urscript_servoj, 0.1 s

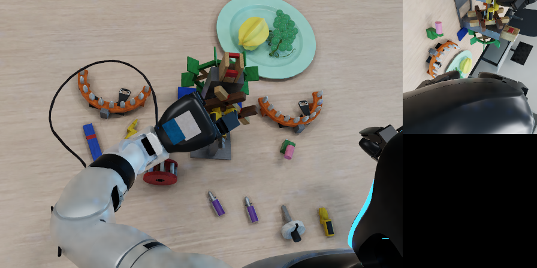R joints -3 -60 13 3 -55 -14 -80, 258 -195 182, 68 57 -47, 13 53 84, 26, tips -34 68 133, -35 100 125, -59 42 53. L joints -54 46 -63 28 58 -14 71, 304 52 113, 33 -60 -73, -2 -78 63, 14, tips 24 73 117, 24 95 119, 54 44 49. Camera 6 210 728, 41 -20 -89, -6 -98 19
servoj([-0.0539, -1.0544, 0.2233, 0.0580, -0.9603, -0.2455, -1.3927]) # right
rq_move(184) # right
set_thumb([-0.034, 0.068, 0.133]) # right
set_index([-0.035, 0.100, 0.125]) # right
set_middle([-0.059, 0.042, 0.053]) # right
servoj([-0.9465, 0.7965, -1.1027, 0.4939, 1.0058, -0.2528, 1.2388]) # left
rq_move(217) # left
set_thumb([0.024, 0.073, 0.117]) # left
set_index([0.024, 0.095, 0.119]) # left
set_middle([0.054, 0.044, 0.049]) # left

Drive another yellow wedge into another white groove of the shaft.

rq_move(169) # right
set_index([-0.034, 0.099, 0.125]) # right
servoj([-0.9705, 0.7750, -1.1052, 0.5458, 1.0025, -0.2736, 1.2509]) # left
rq_move(255) # left
set_index([0.024, 0.096, 0.119]) # left
